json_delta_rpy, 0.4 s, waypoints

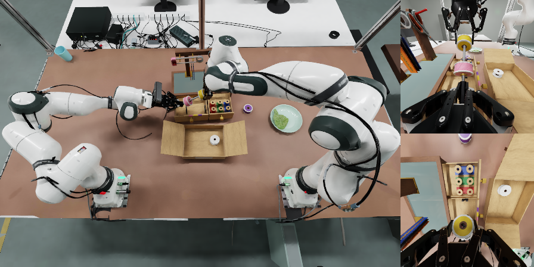R 444 -6 212, -1 23 -97, -100 -6 0, 57. L 431 134 129, 7 -90 -43, -100 -7 0, 18. Camera -110 8 1027, 37 1 -93, 0 -100 -1

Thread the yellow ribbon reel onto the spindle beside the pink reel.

{"right": {"position": {"x": 0.0, "y": -1.1, "z": -0.5}, "rotation": {"roll": 0.0, "pitch": 0.1, "yaw": 0.6}, "grip": 0.19}, "left": {"position": {"x": -0.1, "y": 0.2, "z": -0.6}, "rotation": {"roll": -0.1, "pitch": 0.0, "yaw": -0.1}, "grip": 0.00}}
